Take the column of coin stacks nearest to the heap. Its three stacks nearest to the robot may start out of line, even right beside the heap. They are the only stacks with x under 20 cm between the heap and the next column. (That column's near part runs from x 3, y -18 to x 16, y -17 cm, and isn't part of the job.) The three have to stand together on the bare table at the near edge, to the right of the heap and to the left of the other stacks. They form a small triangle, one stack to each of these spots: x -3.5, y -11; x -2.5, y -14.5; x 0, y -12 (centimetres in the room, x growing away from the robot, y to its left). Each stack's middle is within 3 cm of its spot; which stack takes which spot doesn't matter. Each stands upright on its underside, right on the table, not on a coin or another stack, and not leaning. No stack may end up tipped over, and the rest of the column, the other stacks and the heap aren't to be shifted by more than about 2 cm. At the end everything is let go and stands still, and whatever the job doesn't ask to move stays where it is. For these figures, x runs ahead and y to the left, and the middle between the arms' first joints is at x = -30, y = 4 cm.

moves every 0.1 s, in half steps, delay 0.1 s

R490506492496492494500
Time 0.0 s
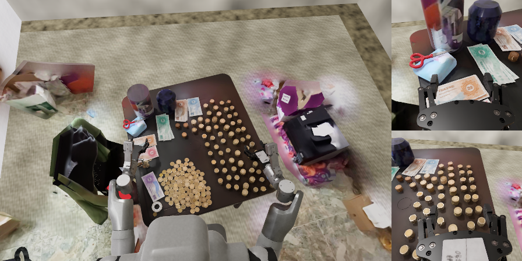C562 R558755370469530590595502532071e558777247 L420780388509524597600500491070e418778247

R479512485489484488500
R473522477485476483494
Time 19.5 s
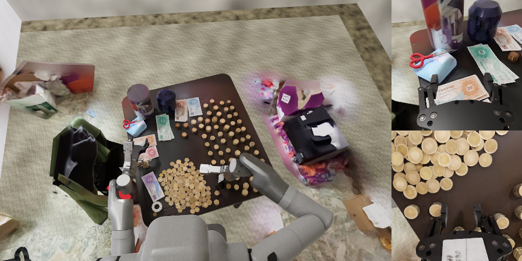C562 R517796339466594504514500599041e599728285 L420780388509524597600500491070e418778247

R493500568
R493500562
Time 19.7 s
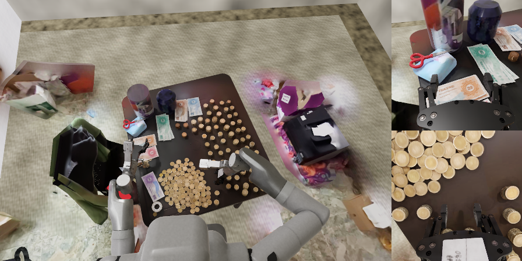C562 R517796345466594504514501599041e597729289 L420780388509524597600500491070e418778247

R495498558
R495498554
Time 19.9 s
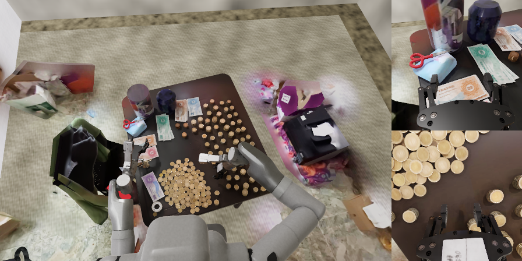C562 R516796351466594504514500599041e594729293 L420780388509524597600500491070e418778247

R496498550
R496500538
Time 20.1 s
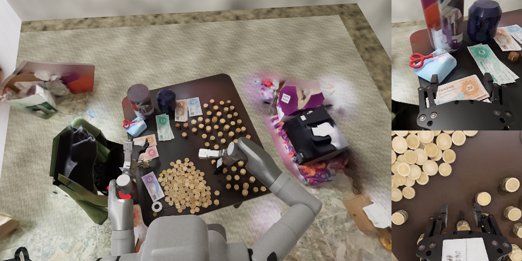C562 R516796357466594504514500599041e592729296 L420780388509524597600500491070e418778247

R497500524
R495502518
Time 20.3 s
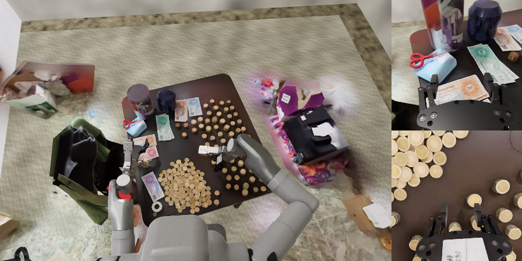C562 R516796360466594505514500599041e590729298 L420780388509524597600500491070e418778247

R497504518
R497504516e493488512
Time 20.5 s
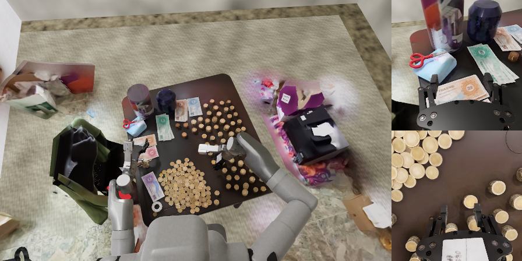C562 R516796362466594505514500599041e589728299 L420780388509524597600500491070e418778247

R497504514e495484512
R499502516
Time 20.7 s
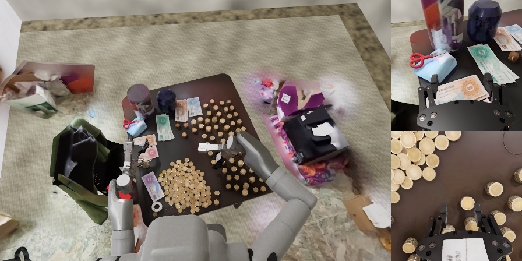C562 R516797363466594504514501599041e588727300 L420780388509524597600500491070e418778247

R497502514
R497502512
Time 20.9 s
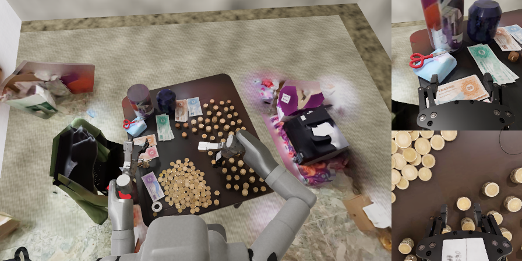C562 R516797365466594505514500599041e587727301 L420780388509524597600500491070e418778247

R496502508
R498502504
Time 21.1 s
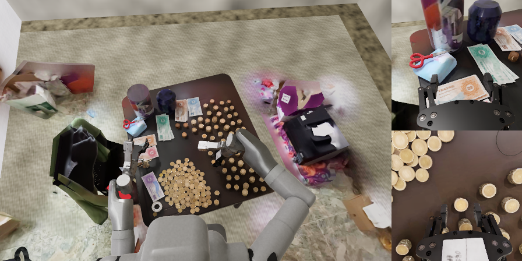C562 R516797366466594505514500599041e587727301 L420780388509524597600500491070e418778247

hold
hold
